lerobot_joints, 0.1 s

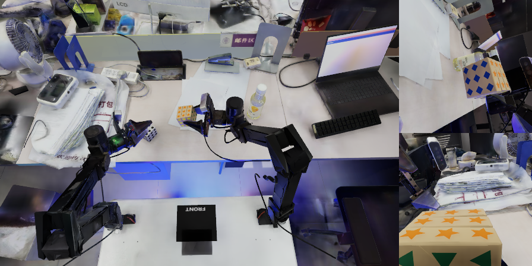R joints 24 105 52 46 -57 1, 344 18 189, 13 99 -5, 99 -13 -10, 57. L joints 0 60 26 19 52 -56, 302 169 192, 60 -78 -20, -15 -35 92, 88. Camera -143 -30 951, 48 1 -88, -3 -100 -2
{"right_j1.pos": 24.4, "right_j2.pos": 104.5, "right_j3.pos": 52.3, "right_j4.pos": 46.4, "right_j5.pos": -57.5, "right_j6.pos": 0.6, "right_grip.pos": 65, "left_j1.pos": -0.1, "left_j2.pos": 59.5, "left_j3.pos": 25.6, "left_j4.pos": 18.6, "left_j5.pos": 51.7, "left_j6.pos": -55.8, "left_grip.pos": 100}

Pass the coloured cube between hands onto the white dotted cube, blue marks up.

{"right_j1.pos": 26.2, "right_j2.pos": 112.1, "right_j3.pos": 54.8, "right_j4.pos": 71.5, "right_j5.pos": -57.8, "right_j6.pos": 13.0, "right_grip.pos": 19, "left_j1.pos": -2.8, "left_j2.pos": 71.5, "left_j3.pos": 27.9, "left_j4.pos": 38.5, "left_j5.pos": 60.9, "left_j6.pos": -74.8, "left_grip.pos": 100}
